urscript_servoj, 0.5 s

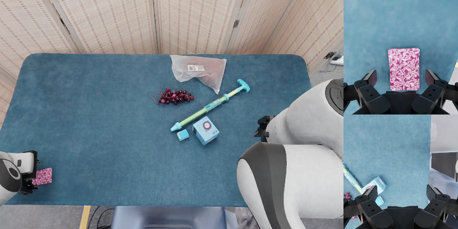R joints -1 -41 1 -153 -1 114 46, 339 -256 311, 4 -3 -100, -100 2 -4, 85. L joints 26 9 12 -156 -8 165 78, 304 504 31, 0 -1 -100, -98 -22 0, 85. Camera 207 -26 864, 39 1 -92, 2 -100 -1
servoj([-0.0196, -0.7179, 0.0177, -2.6636, -0.0201, 1.9816, 0.8041]) # right
rq_move(0) # right
servoj([0.4598, 0.1527, 0.2136, -2.7279, -0.1355, 2.8725, 1.3624]) # left
rq_move(0) # left

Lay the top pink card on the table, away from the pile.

servoj([0.4614, 0.1717, 0.2084, -2.7277, -0.1512, 2.8890, 1.3589]) # left
